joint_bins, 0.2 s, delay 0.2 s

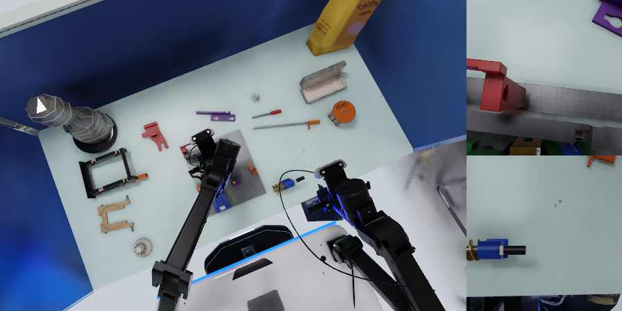R joints 9 55 60 -67 4 8, 221 -282 194, 47 -1 -88, -1 -100 0, 21. L joints -41 136 119 -50 -23 -45, 451 -19 62, 51 5 -86, 11 -99 0, 16. Camera 284 -35 968, 14 -6 -99, -37 -93 0

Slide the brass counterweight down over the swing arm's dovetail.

128 128 128 128 128 128 61 128 129 128 128 128 128 0
